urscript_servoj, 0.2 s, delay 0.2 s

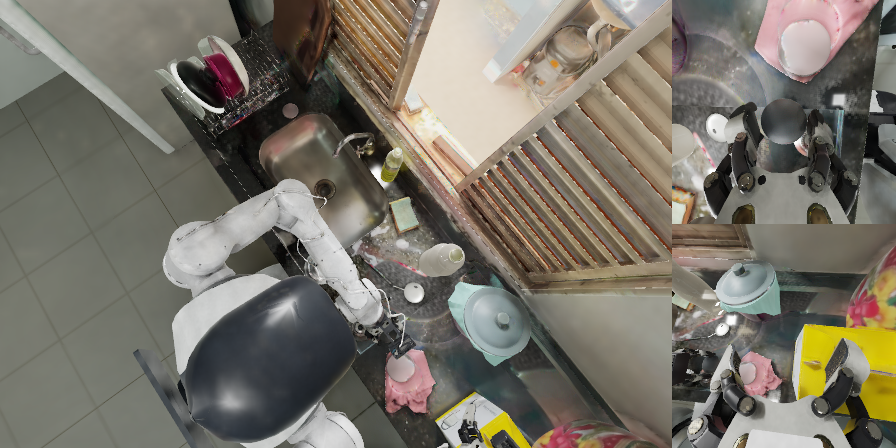R joints -122 -50 163 -136 -12 -6 72, 318 -460 305, 82 7 -56, 8 -100 -1, 120. L joints 27 -83 -1 -100 41 3 -55, 257 -192 80, 8 -60 -79, -100 -4 -8, 65. Camera 201 4 1222, 11 15 -98, 81 -59 0
servoj([-2.1291, -0.8762, 2.8402, -2.3692, -0.2028, -0.1131, 1.2608]) # right
rq_move(0) # right
servoj([0.4654, -1.4461, -0.0210, -1.7528, 0.7094, 0.0517, -0.9516]) # left
rq_move(118) # left

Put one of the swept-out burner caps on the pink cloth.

servoj([-2.1492, -0.8714, 2.8484, -2.3692, -0.1968, -0.1102, 1.2465]) # right
servoj([0.4703, -1.7532, 0.0235, -1.3814, 0.7183, -0.1380, -0.8442]) # left
rq_move(202) # left
